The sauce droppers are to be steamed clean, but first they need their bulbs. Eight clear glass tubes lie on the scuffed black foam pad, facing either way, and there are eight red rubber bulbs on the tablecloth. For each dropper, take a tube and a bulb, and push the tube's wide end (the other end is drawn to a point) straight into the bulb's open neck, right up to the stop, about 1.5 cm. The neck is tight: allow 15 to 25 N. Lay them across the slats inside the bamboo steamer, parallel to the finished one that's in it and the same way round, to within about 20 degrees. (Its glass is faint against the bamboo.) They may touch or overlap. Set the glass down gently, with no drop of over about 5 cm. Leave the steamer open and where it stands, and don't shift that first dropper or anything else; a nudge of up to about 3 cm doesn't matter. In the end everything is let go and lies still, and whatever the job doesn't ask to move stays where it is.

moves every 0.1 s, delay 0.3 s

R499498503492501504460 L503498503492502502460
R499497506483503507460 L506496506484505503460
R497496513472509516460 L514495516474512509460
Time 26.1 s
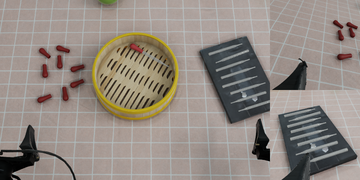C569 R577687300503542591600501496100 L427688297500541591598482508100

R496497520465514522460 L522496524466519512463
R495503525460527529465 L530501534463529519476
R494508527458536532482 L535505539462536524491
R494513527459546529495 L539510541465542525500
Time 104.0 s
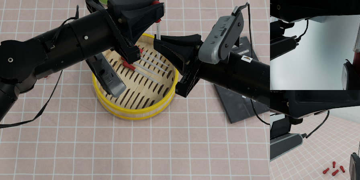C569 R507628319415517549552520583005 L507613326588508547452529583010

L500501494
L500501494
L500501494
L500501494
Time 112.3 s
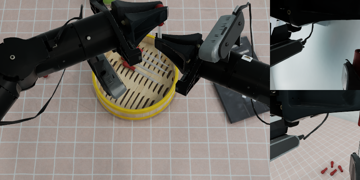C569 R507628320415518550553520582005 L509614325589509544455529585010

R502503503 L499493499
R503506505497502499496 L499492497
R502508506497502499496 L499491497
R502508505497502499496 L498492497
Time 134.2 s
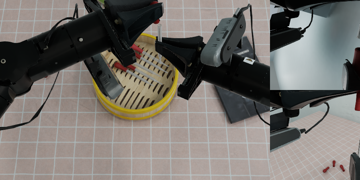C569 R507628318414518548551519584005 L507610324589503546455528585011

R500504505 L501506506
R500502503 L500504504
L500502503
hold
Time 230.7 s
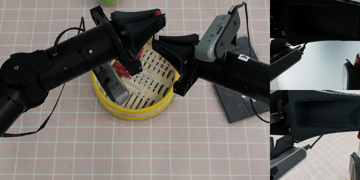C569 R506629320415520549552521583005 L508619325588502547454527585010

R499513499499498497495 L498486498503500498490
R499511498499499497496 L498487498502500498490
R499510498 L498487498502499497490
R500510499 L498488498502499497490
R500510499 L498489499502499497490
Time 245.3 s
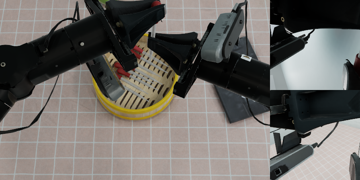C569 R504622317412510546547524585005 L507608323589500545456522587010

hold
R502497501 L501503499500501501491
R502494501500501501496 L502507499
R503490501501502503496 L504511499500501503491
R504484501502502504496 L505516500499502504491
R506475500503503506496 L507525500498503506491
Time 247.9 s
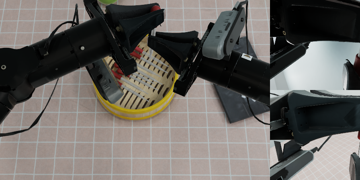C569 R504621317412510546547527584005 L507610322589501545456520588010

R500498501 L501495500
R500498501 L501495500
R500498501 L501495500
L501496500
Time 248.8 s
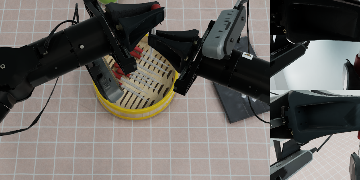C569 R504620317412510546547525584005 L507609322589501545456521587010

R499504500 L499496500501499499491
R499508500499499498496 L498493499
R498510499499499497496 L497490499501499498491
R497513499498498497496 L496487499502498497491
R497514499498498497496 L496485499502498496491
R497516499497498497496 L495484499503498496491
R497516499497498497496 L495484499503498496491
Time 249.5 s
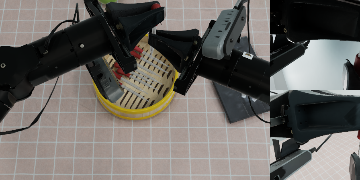C569 R505620318412510547548524584005 L507609322590501545456522587010

R497515499497498497496 L495484499503498496491
R497516499497498497496 L496484499502498496491
R497516498497498497496 L495485499502498497491
R497516499497498497496 L495485499502498496491
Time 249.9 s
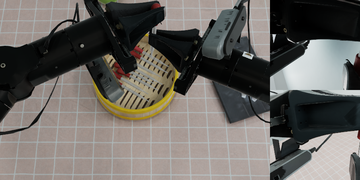C569 R505620318412510547548524584005 L507609322590501545456522587010

R497516499497498497496 L495485499502498496491
R497515499497498497496 L496486498503499497491
R497514498497498498496 L496486498502499497491
R497513498497498498496 L496487498502499497491
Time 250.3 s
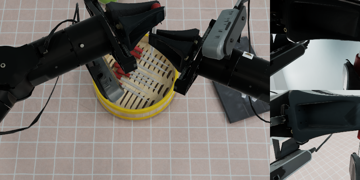C569 R505620318412510547548524585005 L507609322590501545456522587010

R498512497498499498496 L497487498502499497491
R498511498 L497488498502499498491
R498511498 L497489498502499498491
R498511498498499498496 L497490499
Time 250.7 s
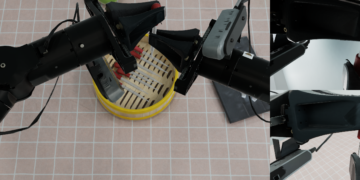C569 R505620318412510547548524585005 L507609322590500544457522587010

R498511497498499498496 L497491499
R498511498498499498496 L497491499
R498512498498499498496 L498492499
R498513499497499498496 L498494499
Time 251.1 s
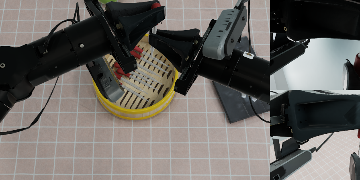C569 R505620317412510547548524585005 L507608322590500544457522587010

R498514499497499498496 L498495500
R498514499497499497496 L498496500
R498514500497499497496 L499498500
R498515500497499497496 L499499501
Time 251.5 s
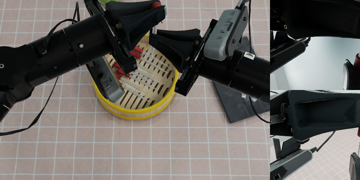C569 R505619317412509546547523585005 L507607322590499544457521588010

R499516501497500497496
R499516501497500497496
R499516501497500497496
R499515501497500497496
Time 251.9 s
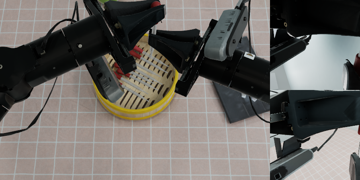C569 R504618316411509546546524585005 L507606321590498544457521588010

R499515501497500497496
R499515501497500497496 L500502501
R499516501497500497496 L500502501
R499516502497500497496 L500502501
R501507501498501500496 L503514502498501503491
R503498501500502502496 L506525502497502506491
R504494501500503503496 L507529502497502507491
R505491502500503504496 L508533502496503508491
R506484503501504506496 L511543502495504510491
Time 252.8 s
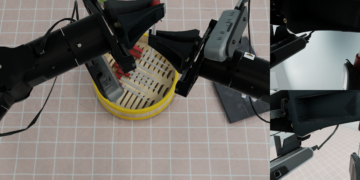C569 R504618316411509545546523586005 L507606321589497545457521588010

R508474503502505508496 L513552502494505512491
R511464502503505510496 L514562501493506515491
R514454502504506512496 L516573500491507517491
R516447501505507513496 L517580500490507519491
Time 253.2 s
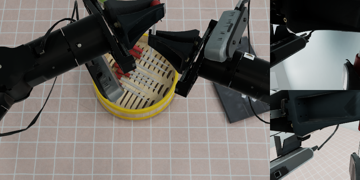C569 R504618316411508545546524586005 L507606321589497545457521588010

R518440500506507515496 L518587500489508520491
R519437500507508515496 L518591500489508521491
R520434499508508515496 L518594500489508521491
R520434499509508515496 L518591500488508521491
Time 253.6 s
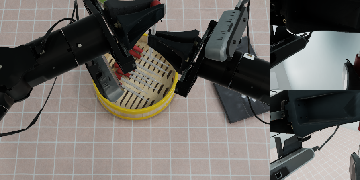C569 R504618316411508545546525585005 L507606321589498545457520588010

R520435499509508515496 L517590500488508520491
R520435499509508515496 L517590500488508520491
R520435499509508515496 L517589500488508520491
R520435499509508515496 L517589500487508519491
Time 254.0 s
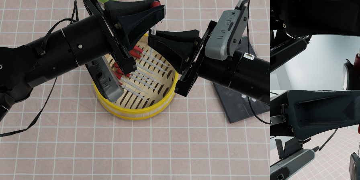C569 R504618316411508545546526585005 L507606321590498545457519588010

R520435499509508515496 L517588500487508519491
R513456501507506509496 L514568501490506514491
R508476503504504504496 L510547502492504510491
R503495503502502500496 L506528502494502505491
R499513504499501496496 L502510503496500501491
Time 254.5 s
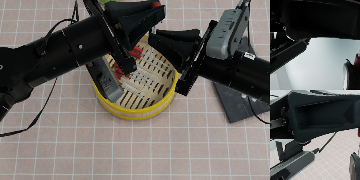C569 R504618316411507546546526585005 L507606321590498544457519588010

R500511504500501496496 L503513503497501502491
R500509503500501497496 L504515502497501503491
R500510503499501497496 L504516502497501503491
R500510503499501497496 L504516502497501504491
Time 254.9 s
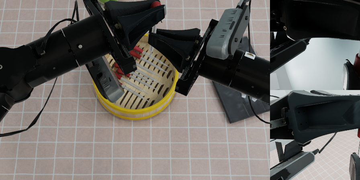C569 R504617316411507546546526585005 L507606321590498544457520588010

R500510503499501497496 L504517502497501504491
R500510503499501497496 L504516502497501504491
R500510503498501498496 L503515502498501503491
R500509503 L503514502498501503491
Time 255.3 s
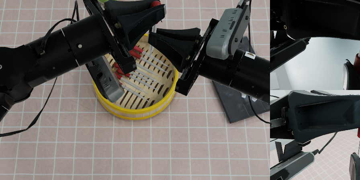C569 R504617317411507546546525585005 L507606321590498544457520588010

R500508503 L503514502498501503491
R500507503 L503512501498501502491
R499505502 L503509501
R499502502 L502507500
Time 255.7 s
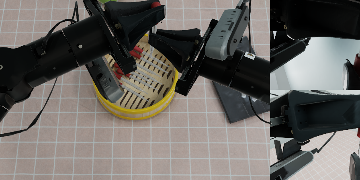C569 R505618317412508546547524585005 L507607321590499545457521588010

L502505499
L502504499
L502502499
L502502499
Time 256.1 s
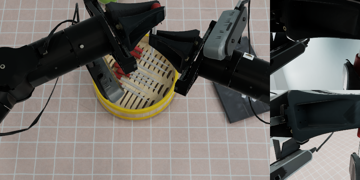C569 R505620317412510547548525584005 L507609322589500545456521587010

L502501499
R500498499 L501501499
R500498499
R500498499
R500498499
R502490499502500502496 L503511499499501503491
R503483499503501504496 L505521499498502505491
R505474498504502506496 L507530499497503507491
R508465498505503508496 L509539499496504509491
R510454497506503511496 L511549499494505512491
R513443496508504514496 L513559498493506514491
R516436495509505515496 L515566497492507515491
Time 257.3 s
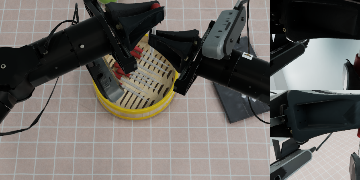C569 R505620318412510547548525584005 L507609322589501545456521587010

R518430494510505516496 L515572496491508517491
R519427494511506516496 L515574494491509517491
R520424493512506517496 L514575493491509518491
R520425493512506516496 L514574492491509518491
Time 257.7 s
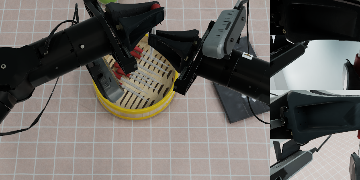C569 R504620318412510547548526584005 L507609322589501545456520587010

R520425493512506516496 L514574492491509517491
R520425493512506516496 L514573492491509517491
R520425493512506516496 L514573493492509517491
R520425493512506516496 L514573492491509517491
R520425493512506516496 L514573492491509517491
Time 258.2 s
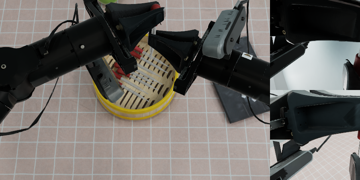C569 R504620318412510547548527584005 L507610322589501545456520587010

R516439496510505513496 L512557494493507513491
R511453498508504510496 L509540495495505509491
R508466499506502507496 L506526495497504506491
R504479500504501503496 L504514496498502502491
R502486500503500502496 L503510498498502501491
R501493500503500500496 L501503498499501500491
R501492500 L502504498
R501491499 L502505498
R501491499 L502505498
R501491500 L502505498
R501491499 L502505498
R501491499 L502504498
R501491499 L502504498
R501491499 L502504498
R501492499 L502504498
R501492499 L501504498
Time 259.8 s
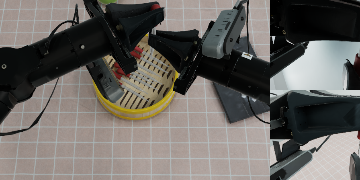C569 R504621318412511547548526584005 L507610323589501545455521587010

R501492500 L502504499
R501493500 L502504499
R500493499 L501504499
R500494500 L501504499
R501495500 L502504499
R501495500 L502504499
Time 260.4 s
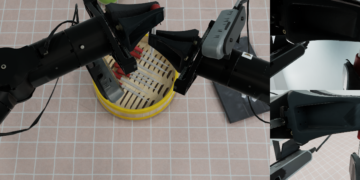C569 R504620318412511547548525584005 L507610322589501545456521587010

R501495500 L502505499
R501496500 L502505500
R501496500 L502505500
R501497500 L502506500
R501497500 L502506500
R501498500 L502506500
R501498501 L502506500
R501498501 L502506500
L502506500
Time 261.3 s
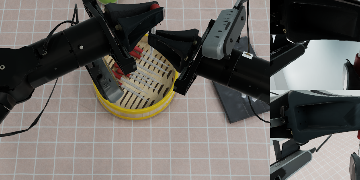C569 R504620317412510546547524585005 L507609322589500545456521587010

L502506500
L502507500
L502507500499501502520
L502507500499501502520
L502506501499501501514
R492515492497495497496 L500498504
R490518489497494496496 L500497505
R489521489497493495496 L498493506502497499500
R490520490498494495496 L497492505502497499500
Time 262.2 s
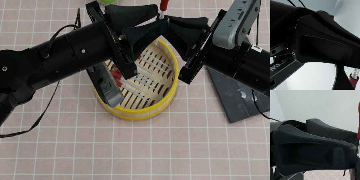C569 R508614321415504553552525582005 L508612321590503543458522588028

R493524489497494495496 L490492501502496499500
R497526488496496495496 L484493497502496499500
R496538491492494491496 L471494491503493498500
R496547496489494487496 L460496486503492498500
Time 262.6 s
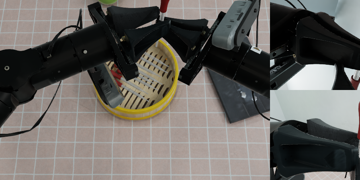C569 R507616320415507552552526582005 L508613321591503542458522588029

R488562503482489475496 L456497484503491497500
R481576511477485465496 L456496483504490497500
R479579516477485454496 L464497486503492497500
R479577517479487449496 L471497489503493497500
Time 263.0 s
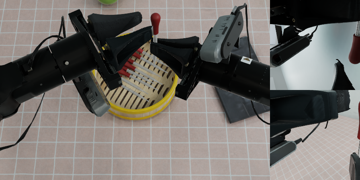C569 R505625317412516545548527584005 L502612318589501546454520587029

R480575516486494445496 L483498493502496498500
R482575517493500443496 L491499496
R486578518498504449496 L496499497
R488581518500506456496 L497499498
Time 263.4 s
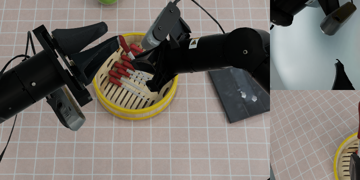C569 R495653321430570516545525586005 L488610313583497556446517582029

R493577513497504469496 L498498498
R497572509494502479496 L498498498
R499557505494501488496 L498499498
R499546505495501492496 L499499499
